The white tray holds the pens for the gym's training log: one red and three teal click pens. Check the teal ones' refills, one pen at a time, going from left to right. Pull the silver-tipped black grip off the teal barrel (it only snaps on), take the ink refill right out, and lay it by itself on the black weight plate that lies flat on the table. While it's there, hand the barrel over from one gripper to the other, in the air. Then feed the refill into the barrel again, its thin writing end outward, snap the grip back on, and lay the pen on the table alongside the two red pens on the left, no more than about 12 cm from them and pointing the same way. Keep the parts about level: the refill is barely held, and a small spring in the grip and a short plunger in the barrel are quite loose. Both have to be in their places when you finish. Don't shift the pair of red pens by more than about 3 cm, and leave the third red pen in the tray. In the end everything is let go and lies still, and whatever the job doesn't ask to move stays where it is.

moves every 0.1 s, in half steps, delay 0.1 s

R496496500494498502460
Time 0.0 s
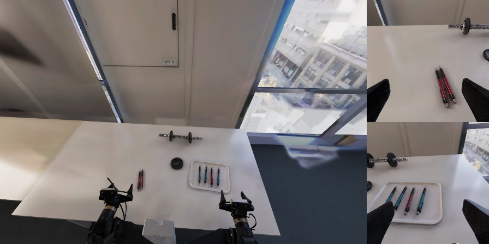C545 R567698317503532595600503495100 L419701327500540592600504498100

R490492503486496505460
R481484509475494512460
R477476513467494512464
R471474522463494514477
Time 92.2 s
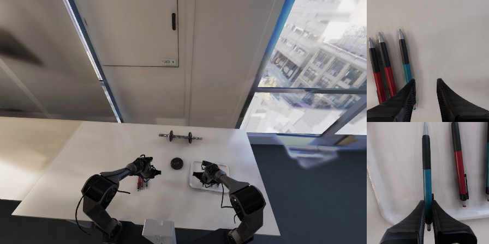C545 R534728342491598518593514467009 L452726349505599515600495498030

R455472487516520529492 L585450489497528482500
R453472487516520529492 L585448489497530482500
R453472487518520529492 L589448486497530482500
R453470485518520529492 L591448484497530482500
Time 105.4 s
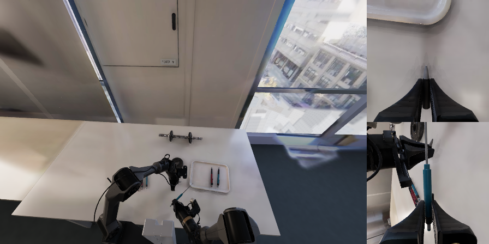C545 R490717311453548574534587465009 L492733343519598498496499400010

L493520490496498500514
L495518490496498500513
L496518492496500500510
L496516494
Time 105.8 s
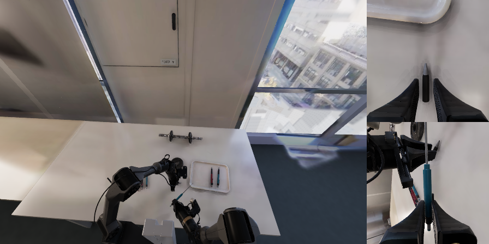C545 R490717311453548574534587465009 L492734343519598498497499400021

L496514494
L496510496
L498504498
hold
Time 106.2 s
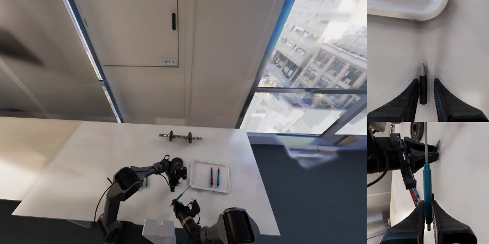C545 R490717311453548574534587465009 L491736342519598497496497400021

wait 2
L500494500
L500488500
L500476500
L500462500
L504448496494488496500
L507440490490476495500
L511436483483466491500
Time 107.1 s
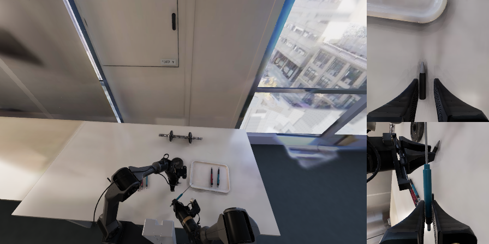C545 R490717311453548574534587465009 L491731341520598496501495400021

L517434477479462489500
L518434473477460487500
L520434471477460485500
L520434469477458485500
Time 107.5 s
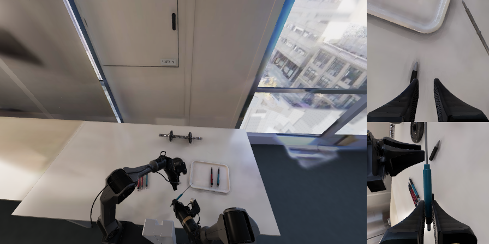C545 R490717311453548574534587465009 L494722338527596490522483404021

L520434467475458486500
L518438465475460488500
L516440463473460488500
L516446465473460490500
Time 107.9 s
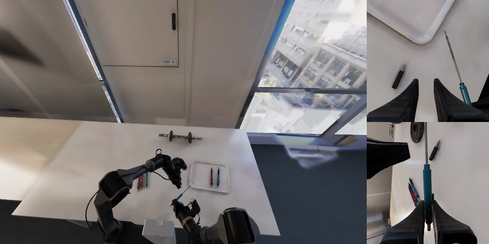C545 R490717311453548574534587465009 L497713333537592486542470414021

L516450465473460490500
L516460467475462490500
L516470471477466489500
L513478477484476493500
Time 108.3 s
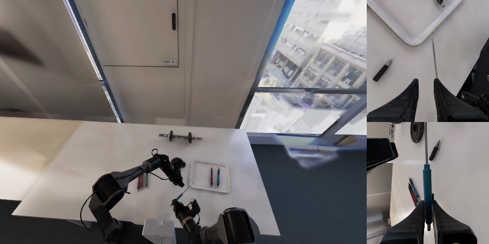C545 R490717311453548574534587465009 L500707329545588483557457430021

L513490483490488495500
L511498489496496496500
L511502491
L514506493
